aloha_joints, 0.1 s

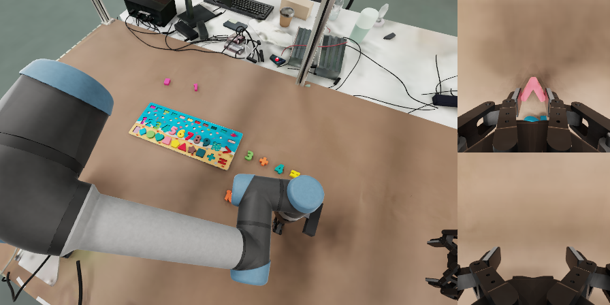R joints -190 -103 130 -118 -90 79, 373 -463 159, 0 1 -100, -100 -1 0, 85. L joints -252 -49 84 -126 -90 17, 341 -95 33, 0 -1 -100, -100 -2 0, 30. Camera 156 -2 760, 40 20 -89, 44 -90 0
[-4.402, -0.851, 1.468, -2.197, -1.572, 0.293, 0.35, -3.316, -1.792, 2.272, -2.052, -1.568, 1.379, 1.00]

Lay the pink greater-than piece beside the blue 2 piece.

[-4.405, -0.841, 1.469, -2.199, -1.573, 0.292, 0.06, -3.316, -1.792, 2.272, -2.052, -1.568, 1.379, 1.00]
